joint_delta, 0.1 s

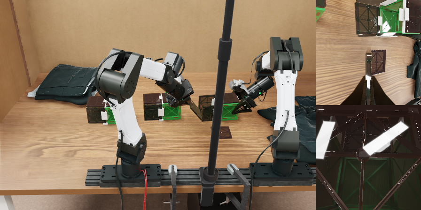R joints -4 129 85 -57 -49 -105, 379 -158 43, -6 75 -66, 100 8 1, 78. L joints -31 76 44 -20 18 -45, 269 35 137, 36 -56 -75, 2 -79 61, 6. Camera -862 171 862, 84 -1 -54, -1 -100 0

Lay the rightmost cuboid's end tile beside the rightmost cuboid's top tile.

R500500500500500500491 L512489376697592435494
